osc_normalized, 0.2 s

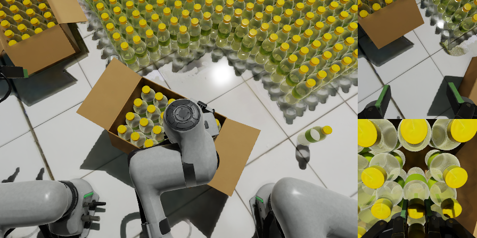R 188 -43 170, 0 -1 -100, -45 -89 1, 30. L 343 445 370, 44 -2 -90, 3 -100 4, 90. Camera 57 -47 925, 28 3 -96, 2 -100 -3

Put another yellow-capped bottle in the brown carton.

[-0.002, 0.000, -0.002, 0.000, 0.000, 0.000, 0.99, 0.000, 0.000, 0.000, 0.000, 0.000, 0.000, -0.99]
